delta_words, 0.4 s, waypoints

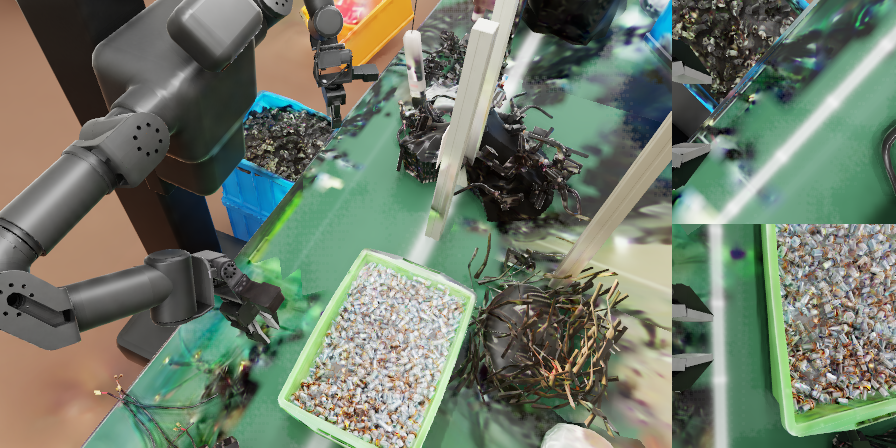R -145 1001 482, 39 90 -18, -50 5 -87, 29. L -8 1032 1185, 0 100 0, 24 0 -97, 53. Camera 1133, 0 79 61, 100 0 0

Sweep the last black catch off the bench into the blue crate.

done
